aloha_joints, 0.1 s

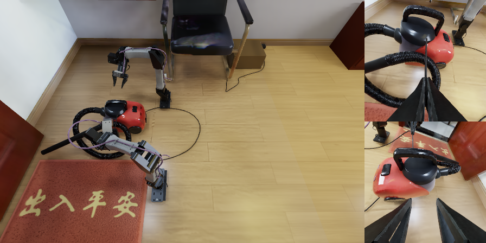R joints -10 88 81 -76 -55 -102, 300 -263 264, 22 79 -57, 95 -5 29, 46. L joints -26 84 68 -39 45 42, 265 87 230, 4 -81 -58, -99 -10 6, 4. Camera -146 661 1146, 0 -57 -82, -100 0 0
[-0.458, 1.470, 1.187, -0.689, 0.791, 0.731, 0.04, -0.177, 1.530, 1.418, -1.333, -0.964, -1.779, 0.51]

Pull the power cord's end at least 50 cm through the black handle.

[-0.464, 1.459, 1.213, -0.691, 0.782, 0.744, 0.00, -0.177, 1.530, 1.418, -1.333, -0.964, -1.779, 0.51]
